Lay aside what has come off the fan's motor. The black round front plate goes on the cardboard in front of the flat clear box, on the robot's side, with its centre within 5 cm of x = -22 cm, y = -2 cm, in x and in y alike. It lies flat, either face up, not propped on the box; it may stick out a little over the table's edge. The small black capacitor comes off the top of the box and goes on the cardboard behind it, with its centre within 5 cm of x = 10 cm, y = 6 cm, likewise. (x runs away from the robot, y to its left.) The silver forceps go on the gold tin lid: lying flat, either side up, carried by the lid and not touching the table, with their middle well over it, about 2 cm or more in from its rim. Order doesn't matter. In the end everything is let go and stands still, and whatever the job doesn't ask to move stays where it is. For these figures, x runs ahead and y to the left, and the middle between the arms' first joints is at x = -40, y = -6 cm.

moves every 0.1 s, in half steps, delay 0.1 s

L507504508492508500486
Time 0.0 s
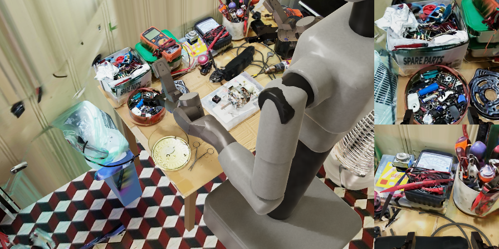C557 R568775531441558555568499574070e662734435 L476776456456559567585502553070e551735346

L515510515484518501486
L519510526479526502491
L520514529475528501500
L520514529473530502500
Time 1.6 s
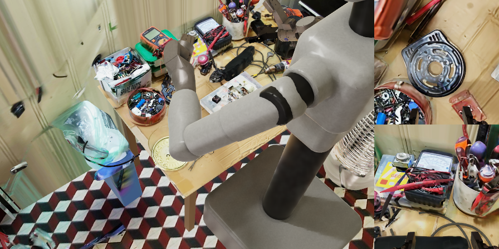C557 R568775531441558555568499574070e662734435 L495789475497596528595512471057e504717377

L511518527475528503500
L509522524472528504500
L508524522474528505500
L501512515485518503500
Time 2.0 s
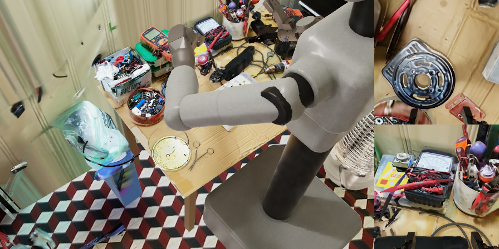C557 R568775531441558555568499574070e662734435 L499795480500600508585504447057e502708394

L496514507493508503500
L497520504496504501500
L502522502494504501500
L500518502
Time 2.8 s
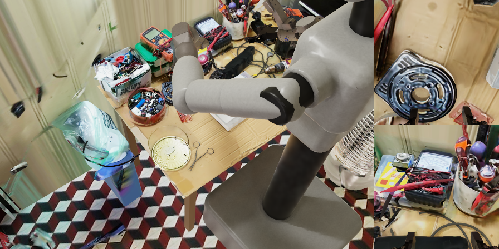C557 R568775531441558555568499574070e662734435 L500800482499600502581502442057e507706404

L500510500
L496502499
hold
hold
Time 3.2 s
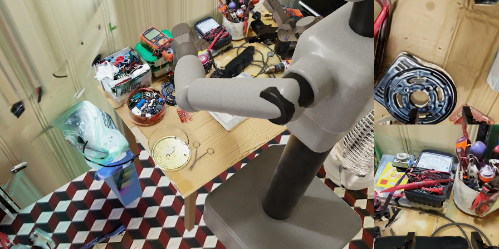C557 R568775531441558555568499574070e662734435 L500802482500600501581501441057e509706406

hold
L500506500
L500512498
L501510496
L503512495
L503514496
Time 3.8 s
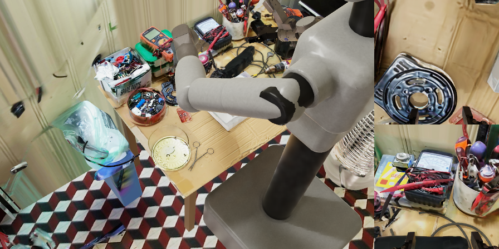C557 R568775531441558555568499574070e662734435 L500804482500600501581501441057e509707406

L503514496
L501514496
L501514496
L501512496
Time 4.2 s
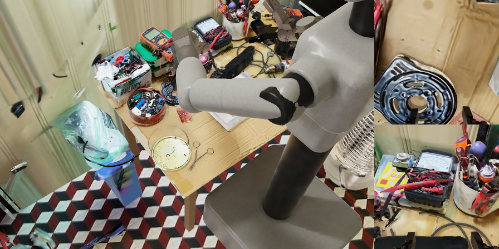C557 R568775531441558555568499574070e662734435 L500806481500600501581501441057e510708406

L502512498
L502514500
L502514498e506496509
L500514498
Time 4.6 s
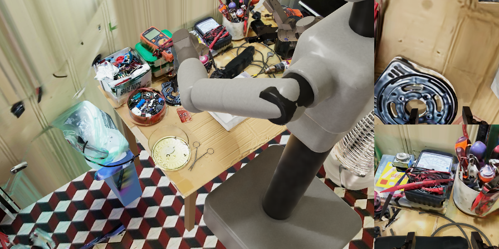C557 R568775531441558555568499574070e662734435 L501808481500600501581500441057e511708407

L494512499
L498510500
L500508498
L500510498
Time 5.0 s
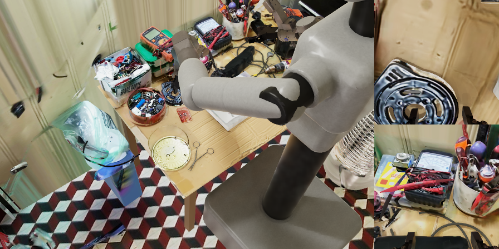C557 R568775531441558555568499574070e662734435 L500810481500600501581501441057e512708408

L500510498
L502510498
L500510498
L500510498
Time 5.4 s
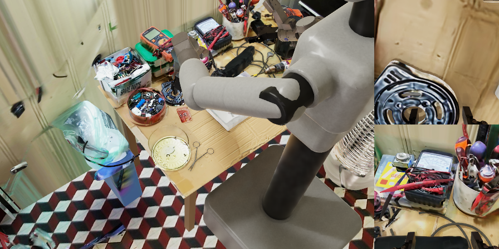C557 R568775531441558555568499574070e662734435 L500812481500600501581501441057e513708409

L500506498498500500471
L502504498498500500471
L502502500500500500481
L500500500500500500485
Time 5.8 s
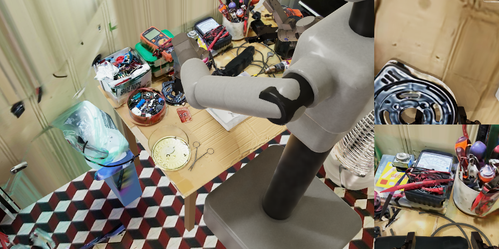C557 R568775531441558555568499574070e662734435 L500813481500600500581500441043e514708409

L500500500500500500485
L500500498500500500485
hold
hold
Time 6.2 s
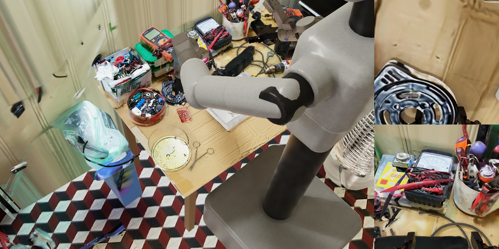C557 R568775531441558555568499574070e662734435 L500812481500600500581500441043e514708409

hold
hold
L500482500
L500462500
L509430488
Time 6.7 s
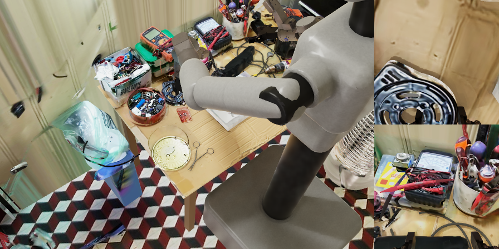C557 R568775531441558555568499574070e662734435 L501811481500600500581500441043e512708407

L519408475
L530428463502510500490
L536452456502518500490
L537468449500518500490
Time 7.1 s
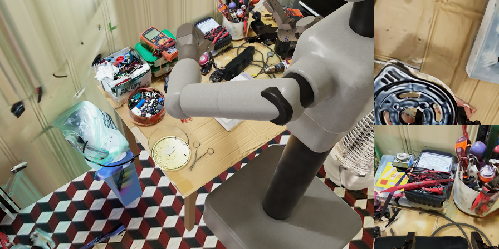C557 R568775531441558555568499574070e662734435 L505797474500600500579500439043e501705398

L540476447500518500490
L543484444500520500490
L543488440500518498490
L543490440500518498490
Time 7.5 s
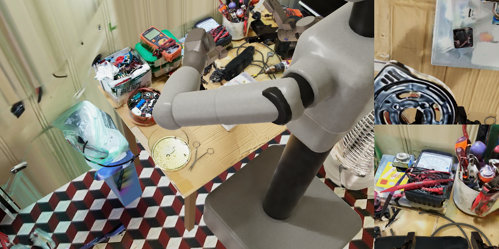C557 R568775531441558555568499574070e662734435 L514792462500600500570500428043e495703387

L543490440500520500490e477482464
L545492442500520500490e480480469
L542490447500518502490
L546492448500518500490
